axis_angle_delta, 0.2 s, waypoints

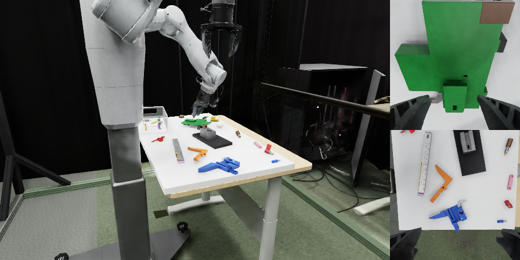R 332 -50 394, 0 7 -100, 100 0 0, 79. L 394 354 63, -24 36 -90, -79 -61 -3, 47. Camera -75 -883 422, 33 89 -32, 94 -35 0

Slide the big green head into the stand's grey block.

right position: 0.0 0.0 0.0; rotation: 0.47 -0.57 -0.67 0.2
left position: -0.7 0.7 -1.8; rotation: 0.36 0.37 0.86 0.2; gripper: 4.6
